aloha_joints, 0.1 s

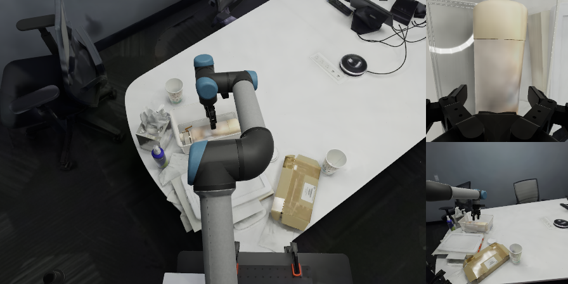R joints -176 -23 43 -88 -94 81, 748 168 112, -38 -10 -92, -89 -22 39, 85. Camera 31 171 1310, 46 -1 -89, -1 -100 0
[-3.073, -0.399, 0.751, -1.533, -1.639, 1.409, 1.00]

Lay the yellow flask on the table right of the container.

[-3.077, -0.407, 0.816, -1.597, -1.638, 1.410, 1.00]
